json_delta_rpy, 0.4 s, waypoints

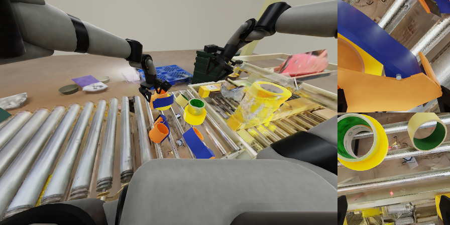R 535 -162 225, -5 37 -93, 99 15 0, 89. L 508 140 110, -1 -3 -100, -83 55 -1, 81. Base. Camera 60 61 417, 72 -2 -69, 0 -100 2

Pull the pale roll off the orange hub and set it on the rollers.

{"right": {"rotation": {"roll": 0.0, "pitch": 0.1, "yaw": 0.0}, "grip": 1.00}, "left": {"position": {"x": -0.8, "y": 0.2, "z": -8.3}, "rotation": {"roll": 0.0, "pitch": 0.1, "yaw": -0.2}, "grip": 0.47}}
